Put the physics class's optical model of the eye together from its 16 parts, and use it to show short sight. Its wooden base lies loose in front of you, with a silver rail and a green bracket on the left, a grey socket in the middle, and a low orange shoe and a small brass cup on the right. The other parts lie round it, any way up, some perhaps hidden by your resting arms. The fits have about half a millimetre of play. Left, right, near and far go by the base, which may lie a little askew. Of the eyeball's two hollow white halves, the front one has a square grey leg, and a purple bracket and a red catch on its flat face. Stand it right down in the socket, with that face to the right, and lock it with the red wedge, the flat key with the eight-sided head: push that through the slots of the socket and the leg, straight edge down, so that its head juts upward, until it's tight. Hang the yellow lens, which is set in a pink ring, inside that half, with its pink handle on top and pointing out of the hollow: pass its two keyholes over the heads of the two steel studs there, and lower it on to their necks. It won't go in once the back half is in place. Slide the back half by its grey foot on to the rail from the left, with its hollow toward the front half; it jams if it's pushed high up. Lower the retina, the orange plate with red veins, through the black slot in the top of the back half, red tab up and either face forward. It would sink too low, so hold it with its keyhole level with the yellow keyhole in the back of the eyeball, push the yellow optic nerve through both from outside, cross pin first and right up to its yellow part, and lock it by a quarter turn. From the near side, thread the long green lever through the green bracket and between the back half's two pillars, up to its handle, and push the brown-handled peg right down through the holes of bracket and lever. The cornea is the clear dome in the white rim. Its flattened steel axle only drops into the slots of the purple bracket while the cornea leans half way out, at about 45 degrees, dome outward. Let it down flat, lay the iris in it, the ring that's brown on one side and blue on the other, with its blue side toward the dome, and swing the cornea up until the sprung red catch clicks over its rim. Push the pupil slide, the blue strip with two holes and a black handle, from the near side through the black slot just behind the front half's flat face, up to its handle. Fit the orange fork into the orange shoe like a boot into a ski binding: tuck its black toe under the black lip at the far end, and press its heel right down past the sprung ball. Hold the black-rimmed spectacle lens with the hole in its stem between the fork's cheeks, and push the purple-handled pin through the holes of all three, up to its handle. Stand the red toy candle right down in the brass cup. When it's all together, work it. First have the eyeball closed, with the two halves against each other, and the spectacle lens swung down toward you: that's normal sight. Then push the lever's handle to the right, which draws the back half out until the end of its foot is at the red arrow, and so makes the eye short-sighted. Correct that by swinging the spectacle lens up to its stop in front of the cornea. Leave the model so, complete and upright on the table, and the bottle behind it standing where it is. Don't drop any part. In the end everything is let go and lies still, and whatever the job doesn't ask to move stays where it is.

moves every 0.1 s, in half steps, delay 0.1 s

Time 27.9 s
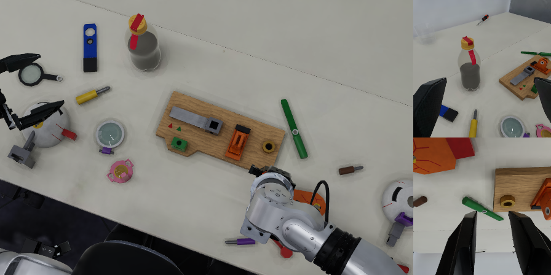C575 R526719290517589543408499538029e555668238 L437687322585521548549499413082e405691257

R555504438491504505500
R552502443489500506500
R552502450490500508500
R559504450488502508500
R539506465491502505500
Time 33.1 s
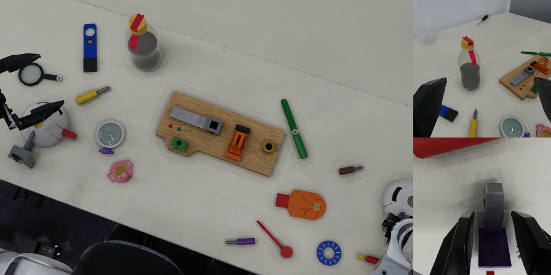C575 R582734269513597523413500549029e557665227 L437687322585521548549499413082e405691257

R502504499499500498495
hold
hold
R496502501
R498502501500498500474
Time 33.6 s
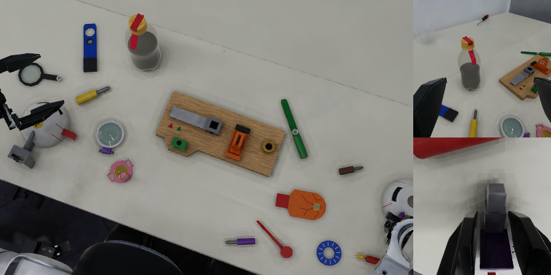C575 R582734269513596523413500549026e557665227 L437687322585521548549499413082e405691257

R498502501500498500474
R500500500500500500486
R499500498500500500486
R499500498500500500485
hold
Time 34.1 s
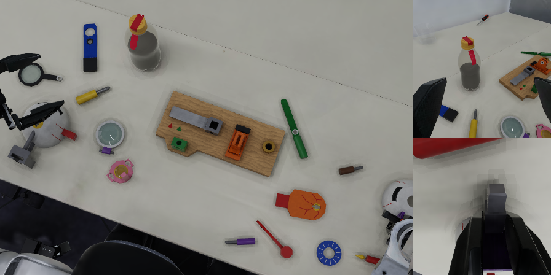C575 R582734269513596523413500549016e557665227 L437687322585521548549499413082e405691258

hold
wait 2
R500486500 L517504494494506496500
R500470500 L531508487489514493500
R485454505504498505490 L555510476485526486500
R473444514510494511490 L568514470481532483500
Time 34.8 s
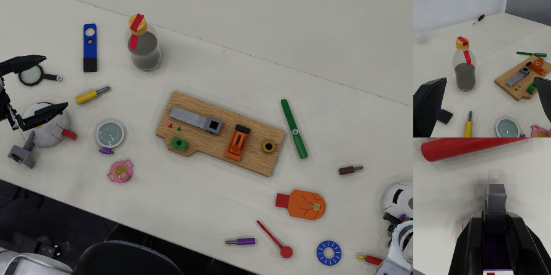C575 R581730267513597522413500549016e557663225 L443688320590520539541492409082e406692259

R445450524517488519490 L575514467479534482500
R426458530522484526490 L575516467478534485500
R438472528519486523490 L555512476483524489500
R434476530519486525490 L553512475483524489490
R432472528521486524490 L557512474482526485490
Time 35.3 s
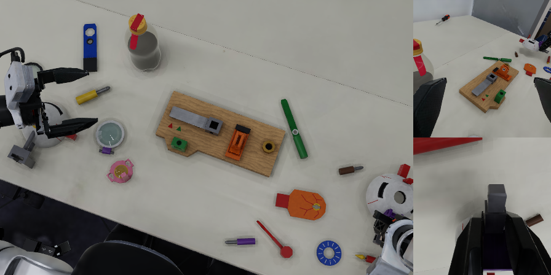C575 R571724270497595531410484541016e557658222 L454690315597515520523478405078e409693262

R439474526520488521490 L550508478486524486494
R433472528523486524490 L551510476485524486483
R428470530524484526490 L557512474483526487484e515504518
R439472526521488522490 L550508478485524488490e512502517
R433470528521486524490 L552510478485524488483
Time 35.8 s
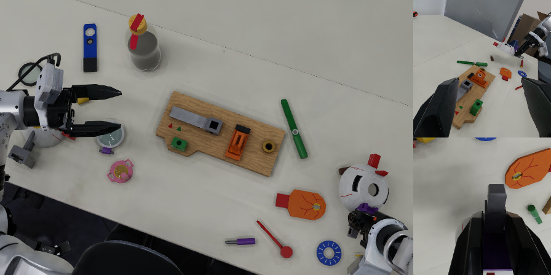C575 R557720273477588541411464528016e556657219 L466692310600507500503466406057e413695266

R429468527522486526490 L557510476485526486484
R441470525521488522490 L550508478487524488490
R435470525521486524490 L551510476485524488487
R429468527524486526490 L555510474483526487488
R438470524521488522490 L550508478485522488494
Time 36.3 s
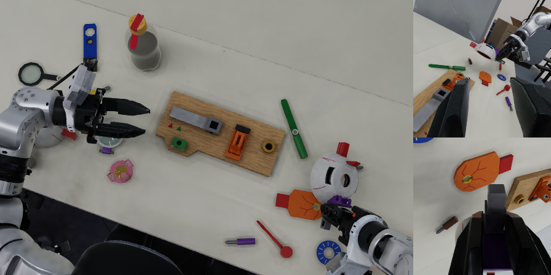C575 R544716276459578548416447515016e556656218 L476694305599497483484458411031e418697270

R435468525521488524490 L550510478484524491500
R428464525522484526490 L557512474483528489500e534504524
R436468523521486522490 L550508478486524490500e529500522
R434468523521486524490 L551508476485524488500
R430466525523486528490 L556506472484528484500
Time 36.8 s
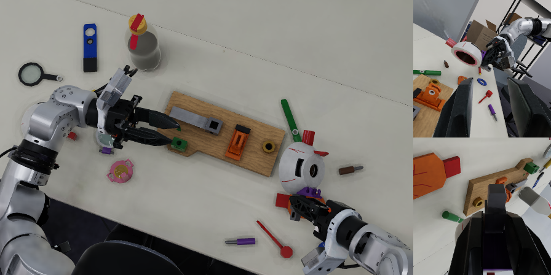C575 R532712279444565551425434501016e557658219 L486696301594488469467450420030e425699274

R436468523519488525490 L551506476486524486500
R443468520519488523490 L543508478491518493500
R447470519517490519490 L540504480494516494500
R447472519517490519490 L541498479495516493500
R457474515515492518490 L535498484496514495500e522494514
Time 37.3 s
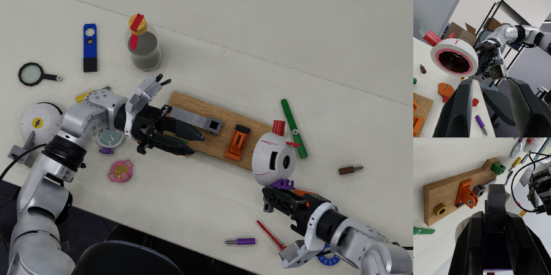C575 R520708282431550552436424487016e557661221 L495697297588477458453447430030e432700277

R470478512511494513490 L523498488499510496500e510492511
R474480511510494511490 L521494488499506496500
R476480511510496509490 L519492489
R474480509510494511490 L519488489
R477480508510496509490e501516502 L521486486501504496500
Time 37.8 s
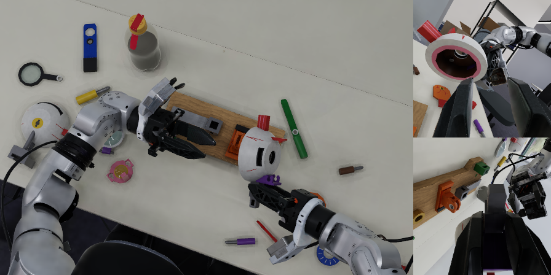C575 R515706284426543552441421482016e557663223 L499698296587477456451446431030e435700278

R475480509510494509490 L520488484499506496500
R478480510511494507490 L520490484499506496500
R481480511510494505490 L517490488
R486484507508496504490 L513490489e500494506
R489486506506498504490 L509490490e498492507
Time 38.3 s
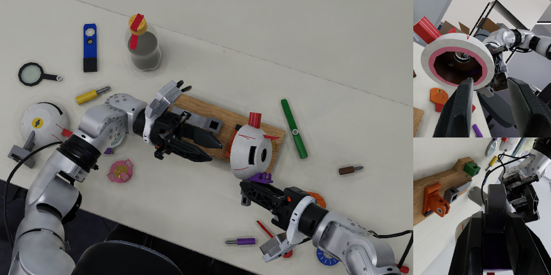C575 R512705284423538551446419478016e558665223 L501697294587476456450445433030e435700278

R494486506505498502490 L508490493
R494486506505498502490 L507490495
R494488506505498502490 L505490496
R494486506505498502490 L503494497
R496488506 L503494497
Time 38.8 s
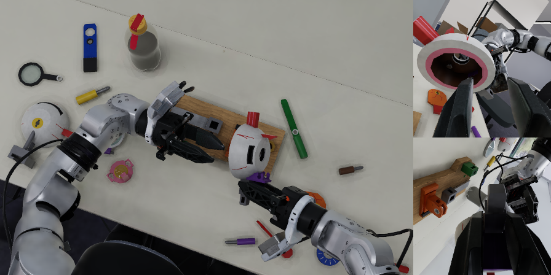C575 R511705284422537551446419477016e558666223 L502697294586475455449446433030e435700279

R499492503 L503496497
R498496501
hold
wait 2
L512498492501498496500
L521496486500498494500
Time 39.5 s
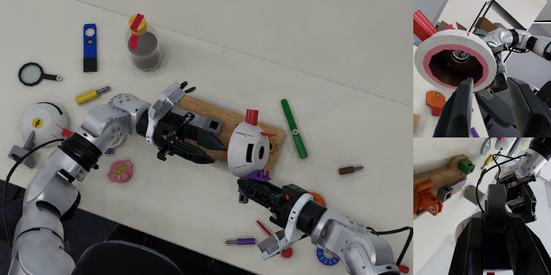C575 R511704285422536551447419476016e558666223 L502696293585475455448447433030e436700279

L520496484500498494500
L516496490
L514498491
L516498490497500499500
L516498490
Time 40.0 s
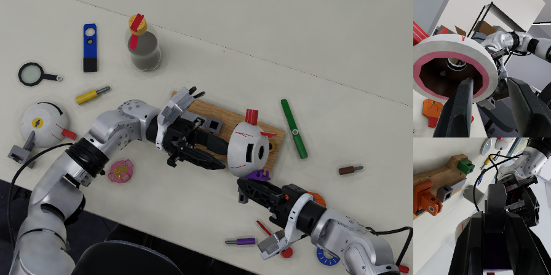C575 R511704285422536551447419476016e558666223 L507695291585472455447449432030e437701278

L510500492
L510500492
L512500492
L508500493
L503502497500500500493
